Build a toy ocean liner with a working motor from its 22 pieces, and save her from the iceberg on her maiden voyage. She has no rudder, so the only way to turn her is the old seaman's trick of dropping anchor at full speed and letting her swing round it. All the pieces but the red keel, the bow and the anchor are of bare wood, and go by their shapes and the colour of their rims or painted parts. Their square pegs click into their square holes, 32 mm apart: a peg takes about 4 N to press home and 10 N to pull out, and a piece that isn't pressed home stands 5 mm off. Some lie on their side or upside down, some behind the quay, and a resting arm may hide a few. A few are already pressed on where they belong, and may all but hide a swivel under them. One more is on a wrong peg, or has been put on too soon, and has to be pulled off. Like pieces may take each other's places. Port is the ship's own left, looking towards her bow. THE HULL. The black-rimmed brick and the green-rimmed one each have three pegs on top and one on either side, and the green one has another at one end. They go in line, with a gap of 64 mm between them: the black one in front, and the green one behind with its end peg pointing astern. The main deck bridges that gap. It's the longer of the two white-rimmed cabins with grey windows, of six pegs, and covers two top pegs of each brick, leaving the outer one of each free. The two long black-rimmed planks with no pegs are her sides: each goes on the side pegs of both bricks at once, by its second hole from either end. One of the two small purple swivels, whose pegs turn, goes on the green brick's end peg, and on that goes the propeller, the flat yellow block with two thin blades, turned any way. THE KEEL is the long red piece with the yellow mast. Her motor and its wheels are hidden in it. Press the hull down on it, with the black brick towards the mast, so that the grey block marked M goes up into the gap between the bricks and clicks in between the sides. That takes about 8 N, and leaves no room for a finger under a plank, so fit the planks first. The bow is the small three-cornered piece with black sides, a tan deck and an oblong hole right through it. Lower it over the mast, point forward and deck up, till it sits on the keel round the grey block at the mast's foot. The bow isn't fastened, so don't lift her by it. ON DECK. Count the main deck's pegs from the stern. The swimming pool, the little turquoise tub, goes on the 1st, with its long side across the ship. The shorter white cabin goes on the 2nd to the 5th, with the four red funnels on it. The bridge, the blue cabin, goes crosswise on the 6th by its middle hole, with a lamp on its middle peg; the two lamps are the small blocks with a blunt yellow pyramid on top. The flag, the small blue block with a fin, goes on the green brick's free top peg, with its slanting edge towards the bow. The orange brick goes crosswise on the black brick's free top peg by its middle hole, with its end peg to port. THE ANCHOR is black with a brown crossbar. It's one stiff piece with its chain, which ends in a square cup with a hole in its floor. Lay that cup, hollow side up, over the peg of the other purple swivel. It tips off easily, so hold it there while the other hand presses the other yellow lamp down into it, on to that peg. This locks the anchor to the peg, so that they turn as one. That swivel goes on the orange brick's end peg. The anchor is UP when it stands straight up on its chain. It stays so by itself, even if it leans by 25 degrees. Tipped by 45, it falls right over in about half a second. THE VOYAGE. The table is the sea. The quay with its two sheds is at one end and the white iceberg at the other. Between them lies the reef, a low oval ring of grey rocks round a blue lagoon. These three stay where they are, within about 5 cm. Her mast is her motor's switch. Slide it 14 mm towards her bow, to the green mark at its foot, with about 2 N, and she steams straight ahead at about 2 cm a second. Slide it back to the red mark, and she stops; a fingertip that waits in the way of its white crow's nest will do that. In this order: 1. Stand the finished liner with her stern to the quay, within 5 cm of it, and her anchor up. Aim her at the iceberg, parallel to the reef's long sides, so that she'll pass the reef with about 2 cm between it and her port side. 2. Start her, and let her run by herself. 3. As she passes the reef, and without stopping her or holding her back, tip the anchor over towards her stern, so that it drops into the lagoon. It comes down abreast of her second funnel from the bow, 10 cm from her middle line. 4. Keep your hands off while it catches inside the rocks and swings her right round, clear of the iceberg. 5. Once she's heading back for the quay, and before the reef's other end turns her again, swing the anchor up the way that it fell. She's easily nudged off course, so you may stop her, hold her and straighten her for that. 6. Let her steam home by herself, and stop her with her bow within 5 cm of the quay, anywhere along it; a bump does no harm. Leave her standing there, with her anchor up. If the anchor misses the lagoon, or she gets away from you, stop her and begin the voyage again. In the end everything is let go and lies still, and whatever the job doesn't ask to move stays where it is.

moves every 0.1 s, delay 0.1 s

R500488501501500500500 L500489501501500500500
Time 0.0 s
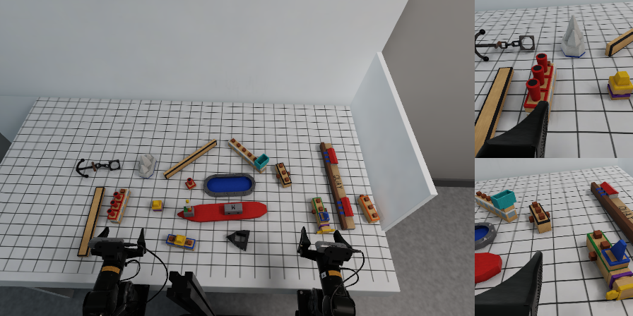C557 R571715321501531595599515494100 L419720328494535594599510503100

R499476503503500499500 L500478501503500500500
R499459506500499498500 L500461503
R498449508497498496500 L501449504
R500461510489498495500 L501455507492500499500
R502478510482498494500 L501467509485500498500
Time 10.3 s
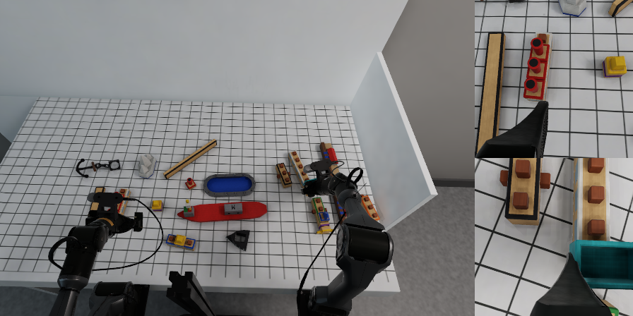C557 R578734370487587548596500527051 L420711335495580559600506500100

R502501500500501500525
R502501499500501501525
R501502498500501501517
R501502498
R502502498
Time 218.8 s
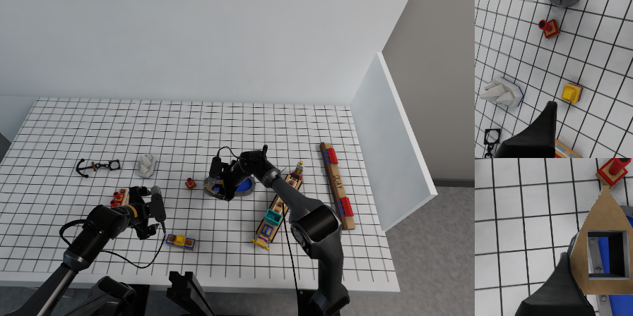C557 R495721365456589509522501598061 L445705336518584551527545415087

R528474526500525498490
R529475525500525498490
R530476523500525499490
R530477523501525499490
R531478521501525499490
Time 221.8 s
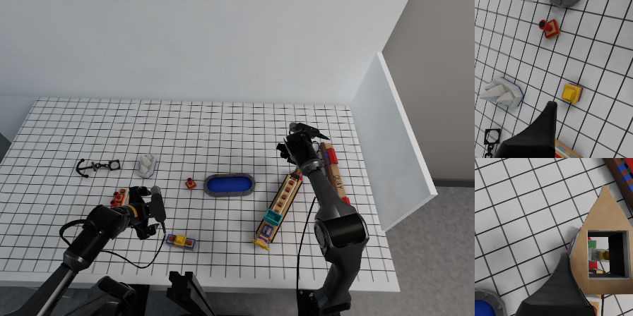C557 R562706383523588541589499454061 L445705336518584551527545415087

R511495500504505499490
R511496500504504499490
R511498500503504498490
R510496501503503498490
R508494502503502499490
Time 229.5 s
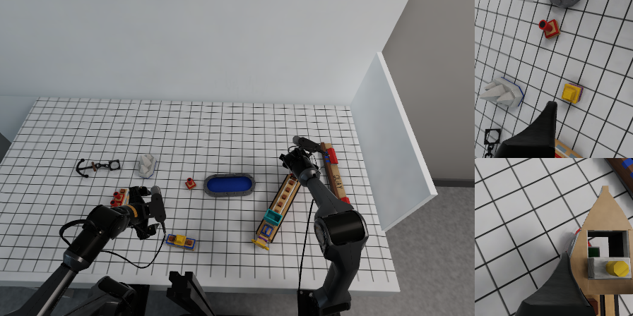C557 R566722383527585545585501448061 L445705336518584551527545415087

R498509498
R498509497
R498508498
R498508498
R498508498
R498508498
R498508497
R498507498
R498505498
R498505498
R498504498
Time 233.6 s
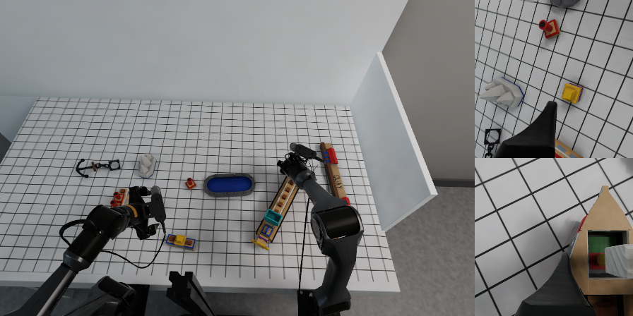C557 R565733383526586543585500447061 L445705336518584551527545415087

R501507501
R502504501
R502502501
hold
R502499501
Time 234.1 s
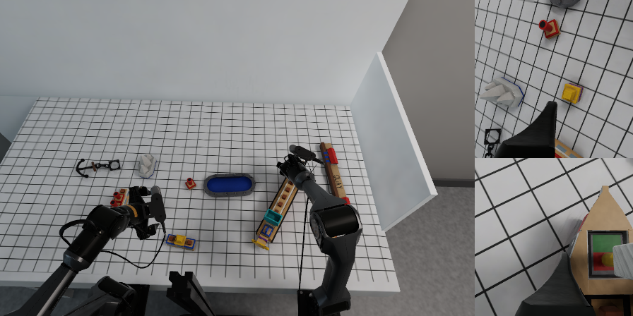C557 R565734383526586543585500447061 L445705336518584551527545415087

R502499501
R502499501
R502499501
R502499501
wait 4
R501499501500500500514 L504501509497498499469
R501499501500500500514 L508501518494496498469
R501499501500500500510 L512504529491493496483
L515510535487491495500
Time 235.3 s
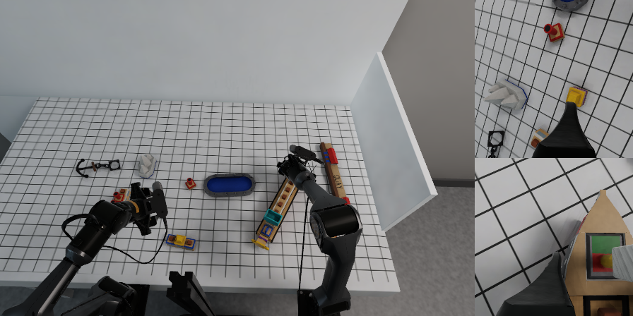C557 R566734383527586543585500448073 L446704339518585550528544415058

L515512533487491495500
R498495498 L514517532487491495500
R497491496 L513519531487491495500
R496489494 L512521530487491496500
R495485492 L511525529486491496500
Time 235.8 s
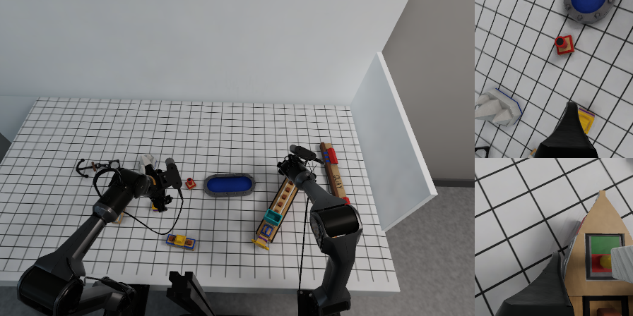C557 R566734383527586544585500448074 L454710356518591537540528413057

R494483491 L510528528486491496500
R494484490 L509528527487491496500
R494486490 L508531525488491496500
R495488491 L507530522489492496500
R495490492 L506529519490493496500
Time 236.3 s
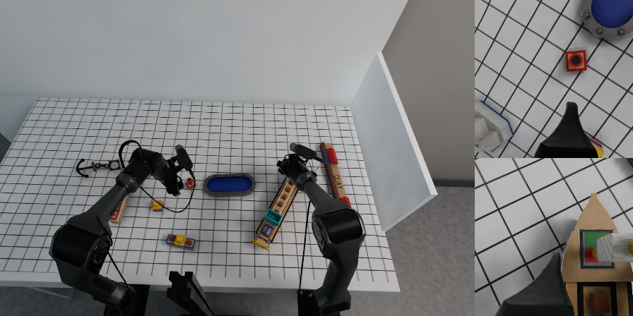C557 R565729381527585544585500448074 L458721368518595526551514415057

R496493494 L504521512492495497500
R497495495 L503518509493495498500
R497496495 L502516507494496498500
R497496496 L501516505494496498500
R497496496 L501515503495497498500
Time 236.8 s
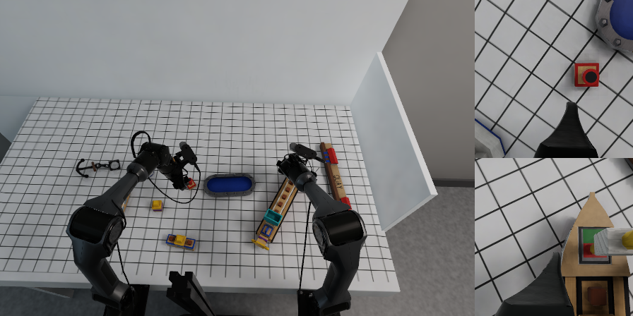C557 R564728380527585544585500448074 L460728374518596521555508417057

R497496496 L501513503495497498500
R497496496 L501509502496498498500
R497496496 L500509502497498499500
R497496496 L500509501497498499500
R497496496 L501511501497498499500
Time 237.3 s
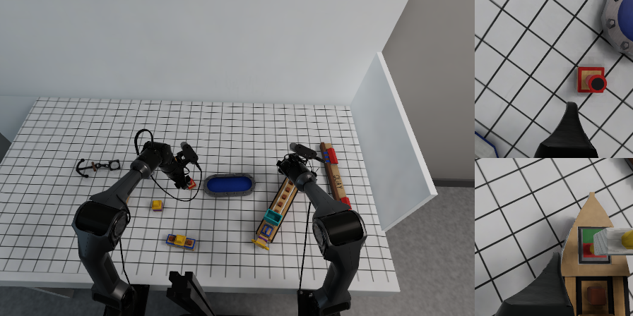C557 R564728380527586544585500448074 L460731375519597518557505418057

R498496497 L501510502498498499500
R498497497 L501507501498498499500
R498497498 L501505501
R498497498 L500503500
R498497498 L500503500
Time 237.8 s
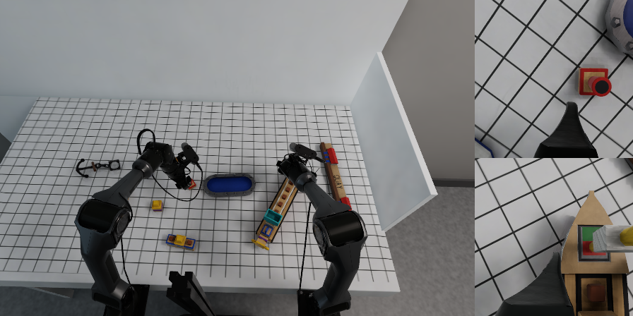C557 R564728380527586544585500447074 L461733376518597517557504418057

R498497498 L500503499
R498497498 L500503499
R499498498 L500503499
R499498499 L500503499
L500503499
L500502499
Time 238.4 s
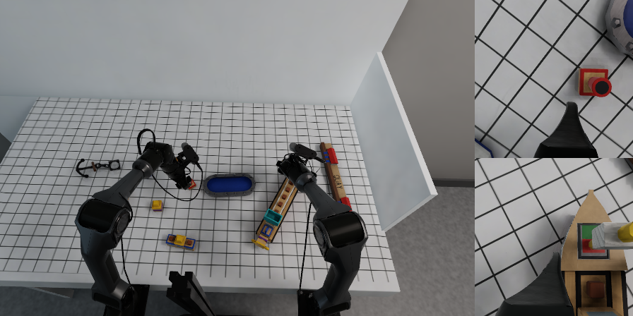C557 R564727379527586544585500447074 L461733376518597517558503418057

hold
hold
hold
L501510502
L503519504500499499500
L504525505
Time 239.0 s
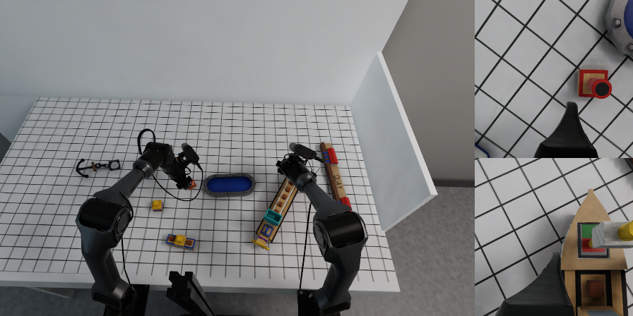C557 R564727379527586544585500447074 L461735376519597517558503419057

L505528504
L505527503
L505525502
L505521501
L505518500
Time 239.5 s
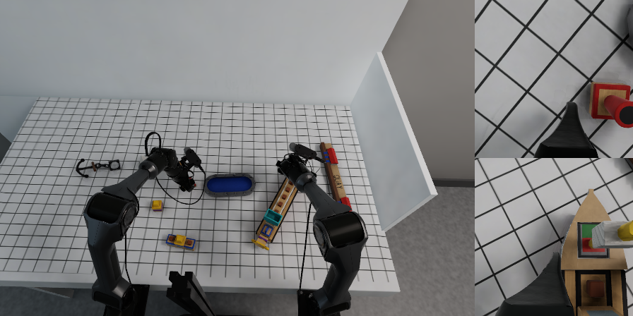C557 R564727379527586544585500447074 L462745379519597518560502420057

L505511498
L504506497
L503503497500501501463
L503503497499501501463
L502503496499501500477
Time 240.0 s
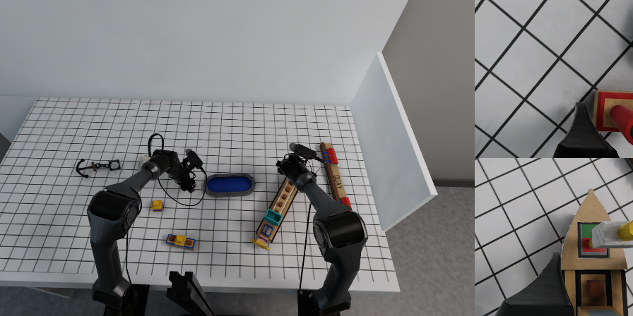C557 R564727379527586544585500447074 L463747379519596518561502420031

L502503497500502500489
L501503497500502501490
L501503497499502501490
L501503496
L501503496
L501494496
L501485496
L498476497499501501490
L495469498500499501490
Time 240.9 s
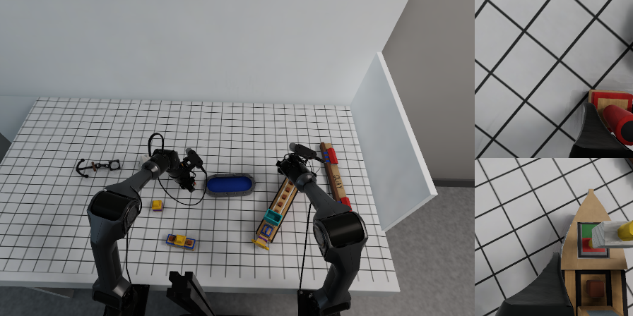C557 R564727379527586544585500447074 L463745379520596517560502420030

L478466500500493501490
L462466501500488501490
L452471500499485501490
L451476498499485502490
L457481497499486502490
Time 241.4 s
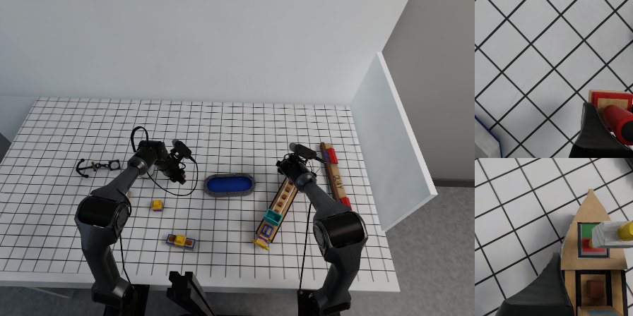C557 R564727379527586544585500447074 L451734381518596520573501431030

L458484494499486502490
L457487492499485502490
L459490490499487502490
L458493487498486502490
L458495485498485501490
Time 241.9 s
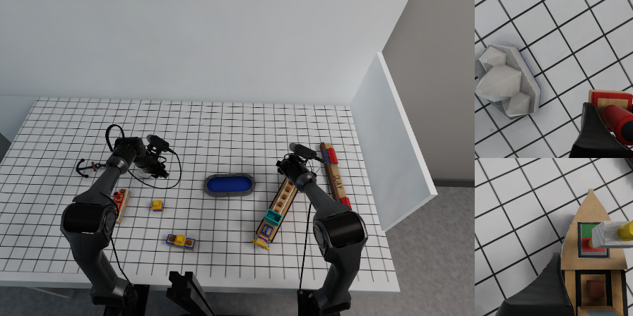C557 R564727379527586544585500447074 L435728381513596524585502448030

L462496485498487501490
L462499483498486501490
L460501481498485502490
L465501482498487502490
L465503483499487502490
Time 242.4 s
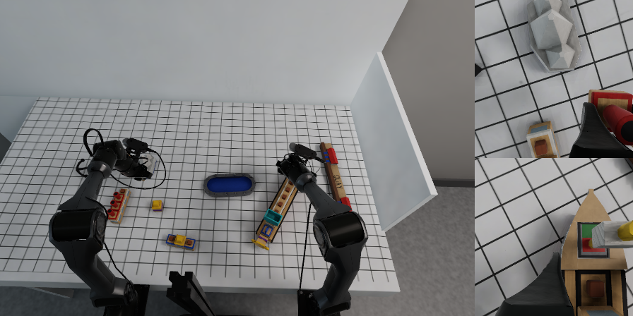C557 R564727379527586544585500447074 L419728376508597523595500468030

L467505484500487502490
L469505484501488502490
L479503489501492502490
L483504491501494502490
L485505491501495502490
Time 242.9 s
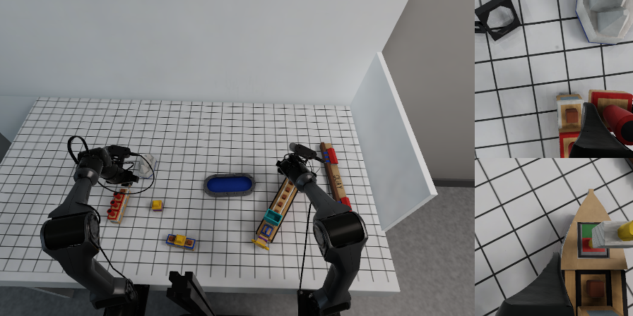C557 R564727379527586544585500447074 L409730372503597524599501483030

L486505491500495501490
L487504492500496501490
L489503493500497502490
L493502494
L494503495501498502490
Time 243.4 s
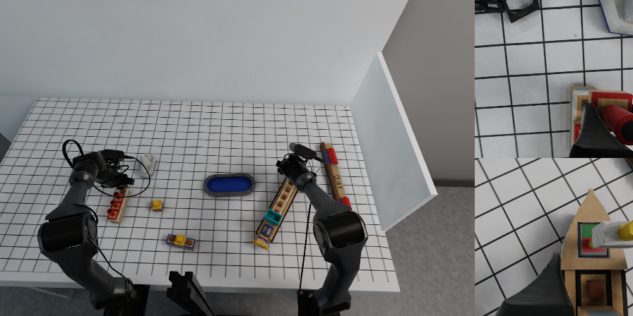C557 R564727379527586544585500447074 L404732370502597524599501489030

L494504495
L493506495501498501490
L494505495
L495503496
L498501497
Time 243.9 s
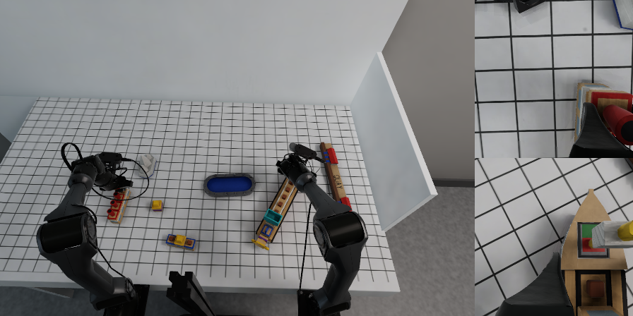C557 R564727379527586544585500447074 L402734369501597525600501493030

L499500498
L500500498
L499500498
L499499498
L500500498
L500500498
L500500498
L500500498
L500500498
L500499498
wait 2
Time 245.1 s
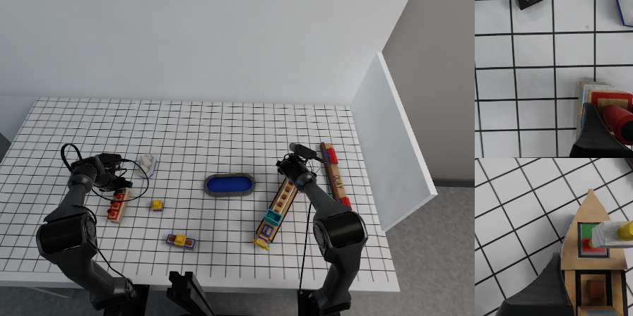C557 R564727379527586544585500447074 L402734368501597525600501493030

hold
hold
L500501500
L500503500
L500503500
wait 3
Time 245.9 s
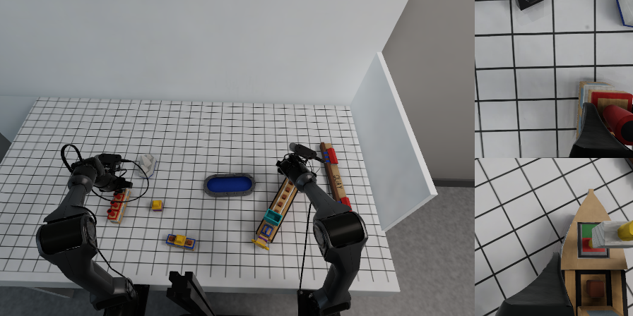C557 R564727379527586544585500447074 L402735368500597525600502492030

hold
L501502500
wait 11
L500502500
L500504500
L500505500
L500505500
L500505500
L500505500
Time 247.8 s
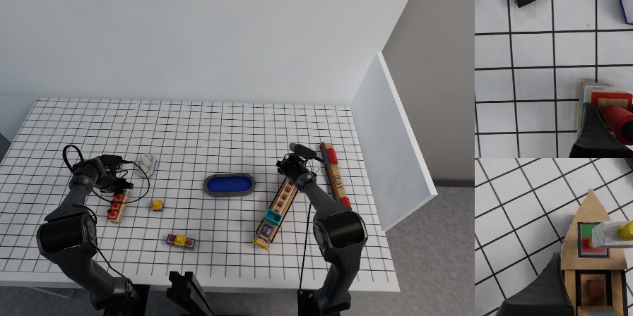C557 R564727379527586544585500447074 L402737368500597525600502492030

L500505500
L500506500
L502510495498500499490
L503514490495500499490
L505519485493500498490
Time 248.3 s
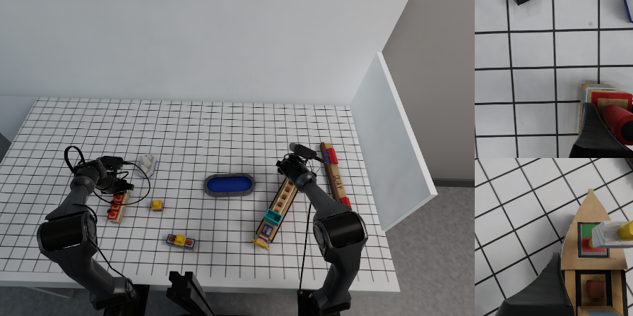C557 R564727379527586544585500447074 L402739368500597526600502492030

L506523481490500497490
L508526476488500496490
L509529473486500495490
L509528474487500495490
L508527475487500496490
L508526475487501496490
L508526475487501496490
L506519481490500497490
L505513486493500497490
L504510490495500498490
L503508491496500498490
L502505493496500499490
L502504494497500499490
L502502495
L501500498499500499490
L501498499
L500495501501500500490
L500496501
L500496500
L500496500
L500496500
L500496500
L500496500
L500496500
L500496500
L500497500
L500498501
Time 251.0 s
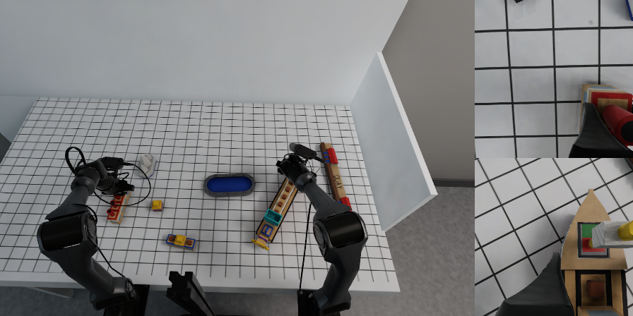C557 R564727379527586544585500447074 L402739368500597525600502492031

L500498501
hold
L500498501
L499498501
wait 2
L499499501
L499499501
L499499501
L499502501
L499505501
L500505501
L500504502
L499504501500499500514
L499504501500499500514
L499504501500500500510
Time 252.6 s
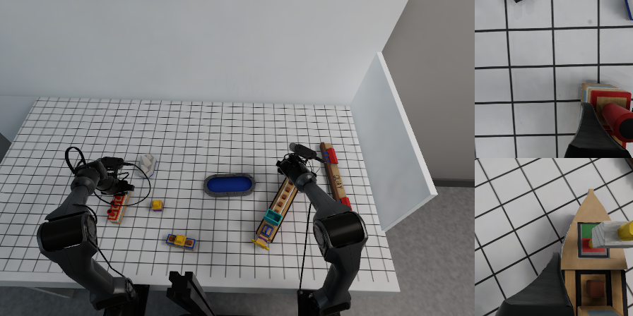C557 R564727379527586544585500447074 L402739368500597525600502492043

L499504501
L499504501
L500504501
L500504501
L499504501
L499495499
L499486496
L499477493
L500472491
L499471488499500499512
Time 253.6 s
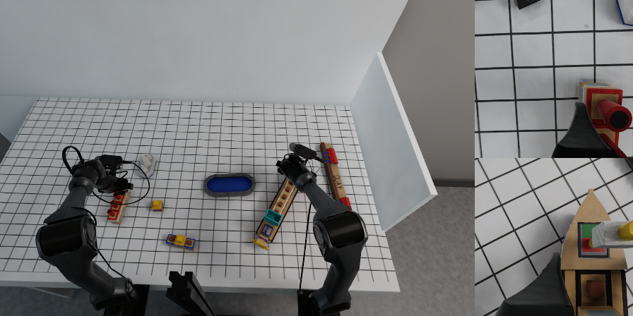C557 R564727379527586544585500447074 L403733367500596527600502492044

L498472487499500499512
L495479476502500498506
L494486465505501497500
L495494465505501496500
L499502463507501496500
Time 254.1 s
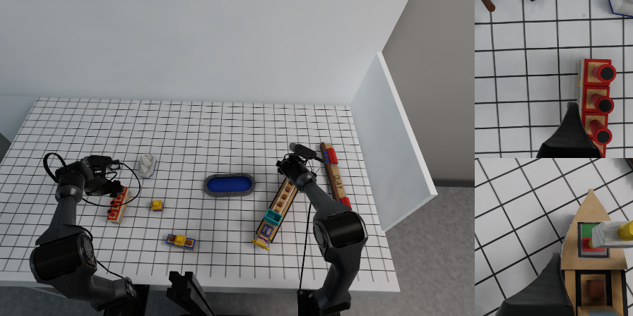C557 R564727379527586544585500447074 L400723357502595531600501491055

L500506464509501497500
L500507466510501498500
L500505478508500499500
L500507483507499500500
L500510486507498500500
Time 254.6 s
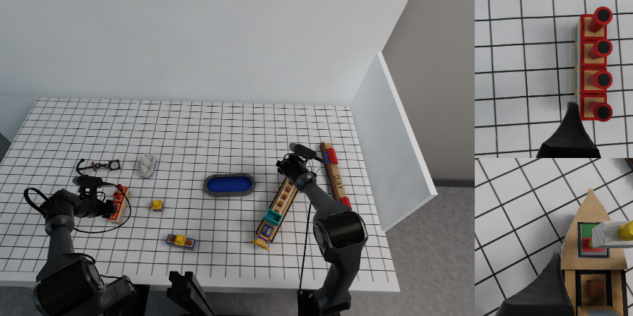C557 R564727379527586544585500447074 L399724345505591540599499490055

L501511487506498501500
L501510489506499501500
L500508491505498501500
L500506494504498500500
L500507497503498500500
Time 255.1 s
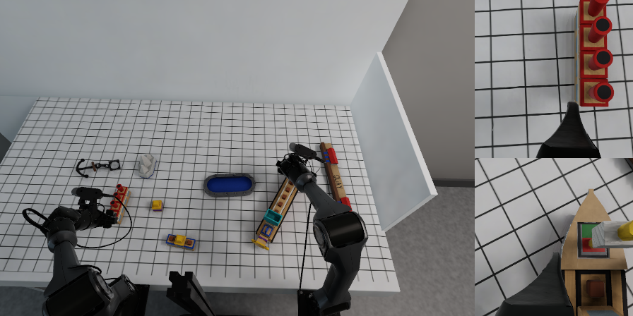C557 R564727379527586544585500447074 L400727340503588547599502490055

L500509498
L500511498
L500510499502498500500
L500508499
L500505499
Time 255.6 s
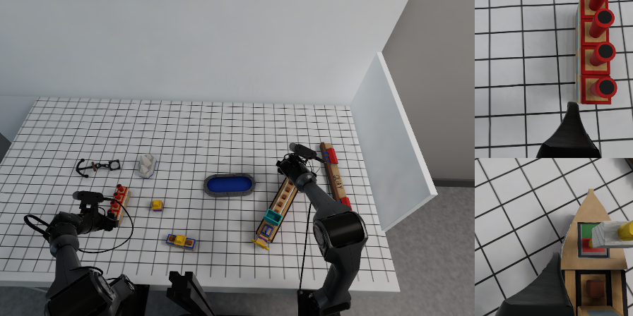C557 R564727379527586544585500447074 L400730339503587549600502491055

L499503499
L500503500
L500503500
L500503500
L500503499
L500503499
L500503500
L501503500
L501503499
L500503499
L500503499
L501511505
L501519510
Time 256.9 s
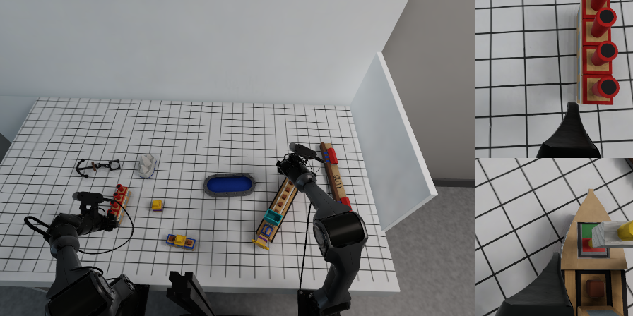C557 R564727379527586544585500447074 L399730340502587550600503491055

L501525513
L502528513
L502527512
L502526512
L501522509
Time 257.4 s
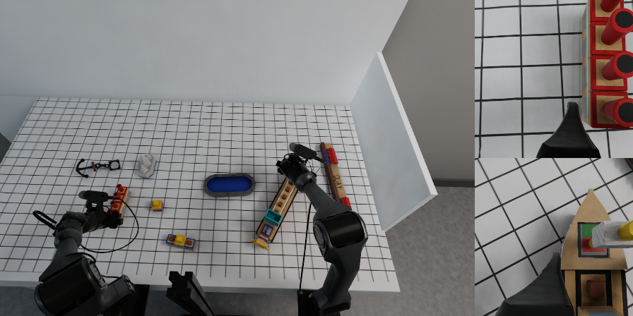C557 R564727379527586544585500447074 L400739345502587550600503492055

L501519507
L502514503
L502510500
L502507498499498499464
L502507497499498499464
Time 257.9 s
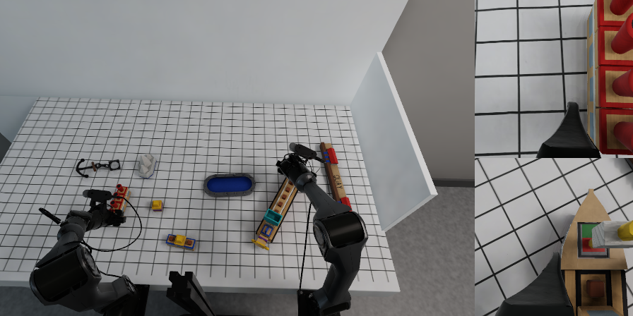C557 R564727379527586544585500447074 L399742348501586551600503492041

L502507497499498498478
L502506497499498499489
L502506497498498499489
L502507497498498499489
L502506497
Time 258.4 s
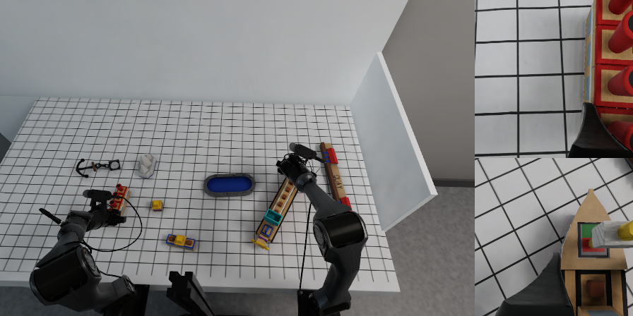C557 R564727379527586544585500447074 L400742348501586551600503493031

L502506496
L502497496
L502487497
L505479499498501500490
L508474502498504500490
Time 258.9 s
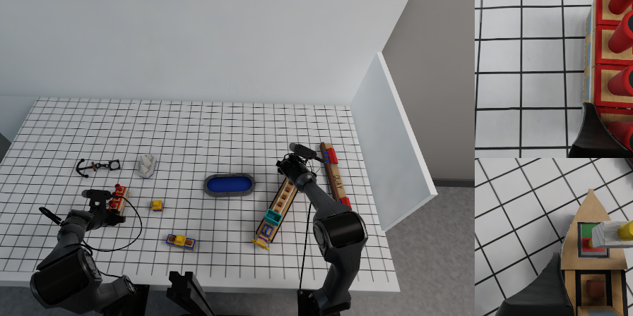C557 R564727379527586544585500447074 L399739347500587550600504493031

L517478508496509504490
L524483512495513507490
L528487516495516511490
L529487518497517513490
L530486521500516515490
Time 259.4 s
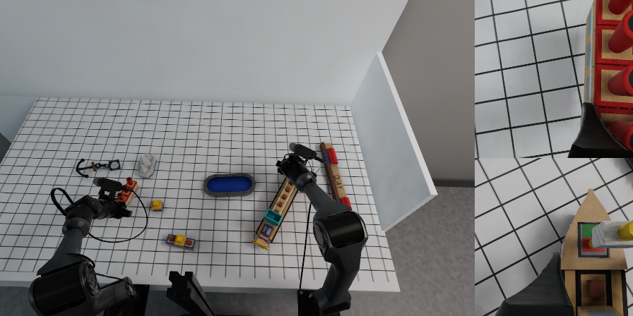C557 R564727379527586544585500447074 L410732352500589545595513473031

L531485523502515515490
L521489517502510510490
R494494500500501503480 L521488518504509509490
R488488500500502506480 L526488519505510509490
R487487500500503507489 L525489518505509508490
